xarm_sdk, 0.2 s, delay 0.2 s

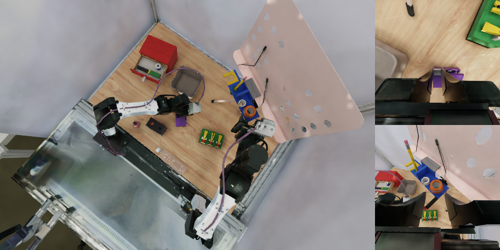R 411 -226 434, 93 28 -25, 29 -96 0, 53. L 363 24 62, 40 -49 -77, -78 -62 0, 20. Camera 170 -107 1087, 13 8 -99, 60 -80 1
right.set_servo_cartesian([410.6, -226.4, 433.7, -179.0, -75.7, 16.0])
right.set_gripper_position(495)
left.set_servo_cartesian([363.3, 24.4, 61.7, -179.7, -39.3, -51.7])
left.set_gripper_position(187)

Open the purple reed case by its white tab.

right.set_servo_cartesian([410.5, -226.4, 433.7, -179.0, -75.7, 16.0])
right.set_gripper_position(485)
left.set_servo_cartesian([366.8, 30.8, 87.1, -179.0, -56.6, -52.4])
left.set_gripper_position(74)
